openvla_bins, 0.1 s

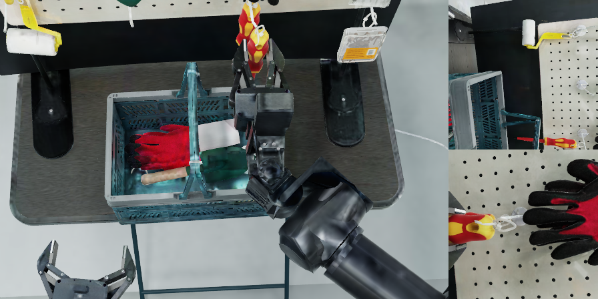R 49 -148 978, -5 -93 36, 100 -2 8, 32. L -211 139 1038, 7 -91 40, 100 8 3, 107. Camera 1190, 0 -36 -93

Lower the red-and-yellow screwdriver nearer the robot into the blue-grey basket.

129 131 127 128 128 128 37 128 128 128 128 128 128 255
